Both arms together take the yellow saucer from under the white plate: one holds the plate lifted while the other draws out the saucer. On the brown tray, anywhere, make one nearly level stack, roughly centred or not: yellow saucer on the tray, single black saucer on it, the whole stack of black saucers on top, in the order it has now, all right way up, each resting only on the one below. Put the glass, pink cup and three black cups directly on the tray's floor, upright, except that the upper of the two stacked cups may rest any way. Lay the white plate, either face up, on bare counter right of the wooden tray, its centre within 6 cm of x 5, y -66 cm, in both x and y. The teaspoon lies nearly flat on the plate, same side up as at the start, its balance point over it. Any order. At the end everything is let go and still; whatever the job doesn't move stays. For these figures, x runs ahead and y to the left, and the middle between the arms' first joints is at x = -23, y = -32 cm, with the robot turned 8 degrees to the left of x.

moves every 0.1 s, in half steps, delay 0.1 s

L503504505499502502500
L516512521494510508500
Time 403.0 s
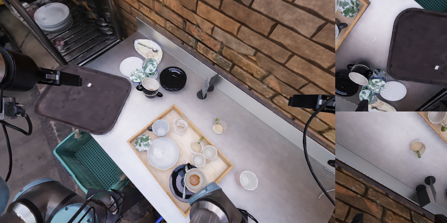C567 R589585296507587548401500513088 L432589316508588546401501515088

L537528543487522516500
L562546570479536526500
L588570594471550536500
L612598613464564545500
L634626626456576552500
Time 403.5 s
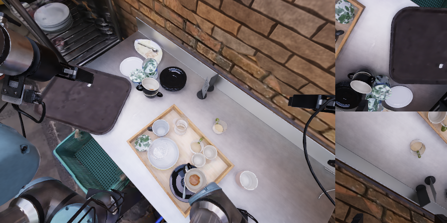C567 R589585296507587548401500513088 L439594324505592538404493528088

L651656632450586555500
L620628602460568543500
L627648597456572542500
L633668590455576540500
L641694586448582543500
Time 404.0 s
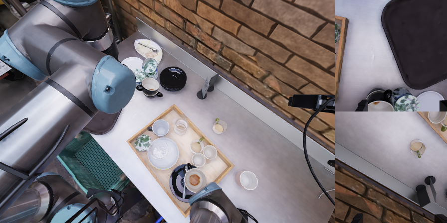C567 R589585296507587548401500513088 L458614341491598517426482565088

L612658565458566533500
L611668554456566532500
L604670543458562530500
L599670536459560529500
L587658526461554525500
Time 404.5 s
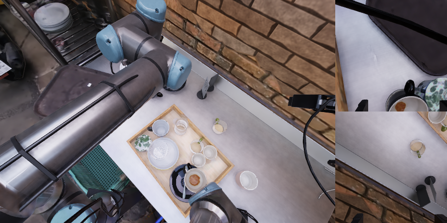C567 R589585296507587548401500513088 L476640351476597499457490590088

L566624517469542519500
L542584511480528512500
L525550507489516507500
L513526503495508503500
L506512502
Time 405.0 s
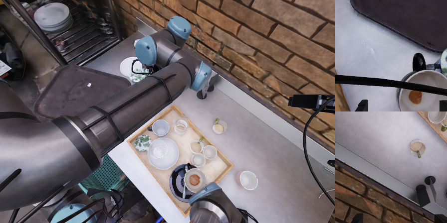C567 R589585296507587548401500513088 L485657354466594491477500597088

L504506501
hold
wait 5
L491520498
L477558494
L466578491
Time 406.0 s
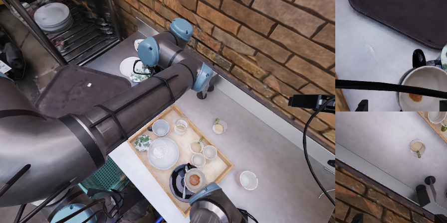C567 R589585296507587548401500513088 L486659354466594491478501598088

L468570492
L475552493
L484530495
L491516495
L494508498
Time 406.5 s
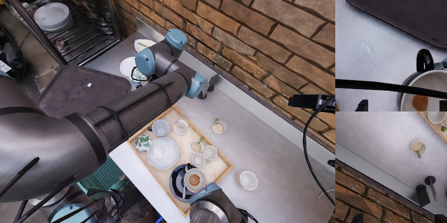C567 R589585296507587548401500513088 L482667353466594492478501598088

L497506497
L497504497
hold
hold
hold
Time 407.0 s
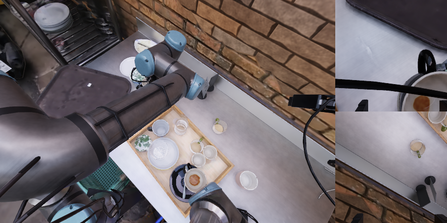C567 R589585296507587548401500513088 L482668353466594491478501598088

hold
L502496501500500500460
L502496501500500500460
L502494501500500500460
L503494503
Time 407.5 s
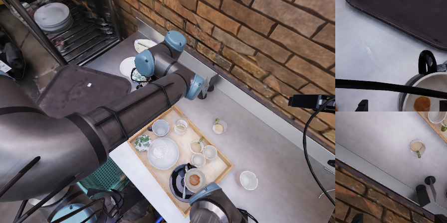C567 R589585296507587548401500513088 L482668353466593491478501598081

L503494503500500500460
L503494503500500500460
L503494503500500500460
L503494500500500500460
L503496500500500500464
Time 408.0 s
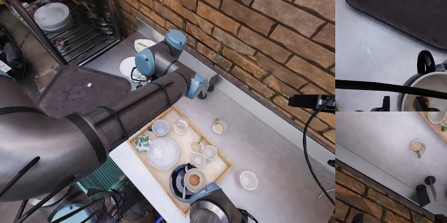C567 R589585296507587548401500513088 L482667353465593491478501598028

L503496500500500500480
L503492500500500500491
L502488501500500500492
L500468500500500500492
L500450500500500500492
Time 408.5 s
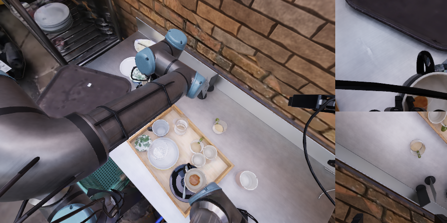C567 R589585296507587548401500513088 L482667353465593491478501598008

L497420500
L492398501
L470382502
L448372501
L429366502
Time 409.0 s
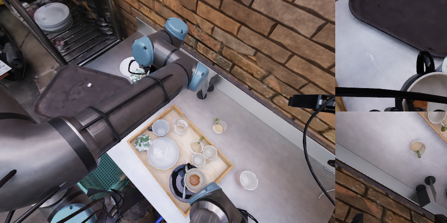C567 R589585296507587548401500513088 L481655353465593490478502598008

L416364502
L432396502
L450428501
L472458500
L486478502
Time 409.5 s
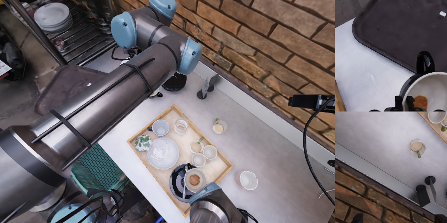C567 R589585296507587548401500513088 L471638353465593490478502597008

L494490501
hold
L504506501
L506508499
L506508499
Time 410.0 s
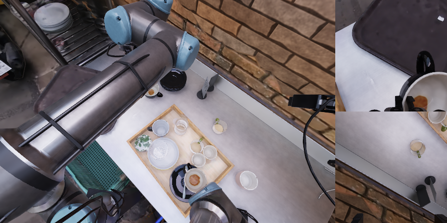C567 R589585296507587548401500513088 L469635353465593491478501598008

L506508499
L504508498
L503506500
hold
L487508507501494498492
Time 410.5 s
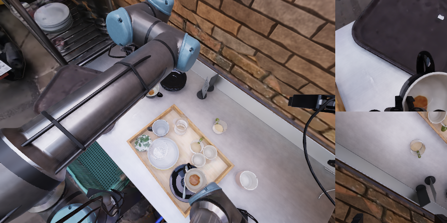C567 R589585296507587548401500513088 L470636353465593491478501598008

L448526530508478496492
L387554560515454494492
L313584591522428492492
L237614606532402490492
L273596587525416492492
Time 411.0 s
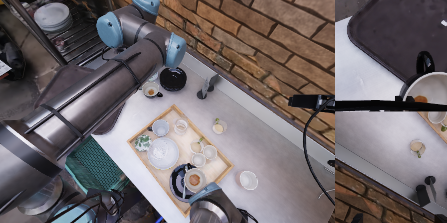C567 R589585296507587548401500513088 L458642360469595490462497593008

L221610578530402491492
L288580550522426495492
L232596539528410494492
L295572522521432496492
L239588508527416496492
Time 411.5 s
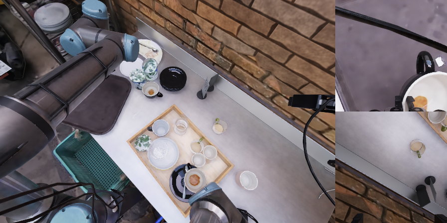C567 R589585296507587548401500513088 L422658371477597491425488565008

L299566500520436498492
L255578482524422499492
L237582463526416500492
L286566466521432499492
L295562455521436499492
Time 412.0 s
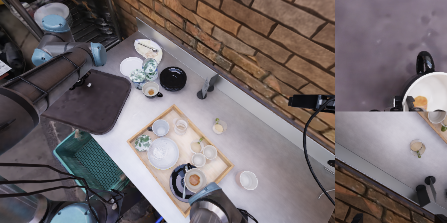C567 R589585296507587548401500513088 L386670370481598495406483529008

L342546460516450500492
L389532469510466500492
L429518479507478501492
L462508487503488500492
L479502494503494500492
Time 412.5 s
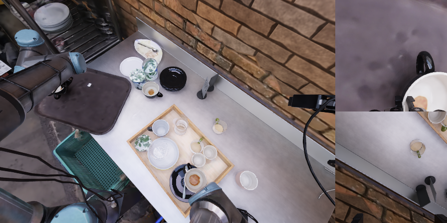C567 R589585296507587548401500513088 L365677365482598498402482504008

L490500497
L494498498
L496498499
hold
hold
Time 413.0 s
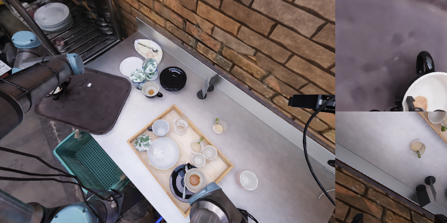C567 R589585296507587548401500513088 L363677364482598498402482502008

hold
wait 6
L502498501500500500526
L502498501500500500526
L502492501500500500526
L502486501500500500526
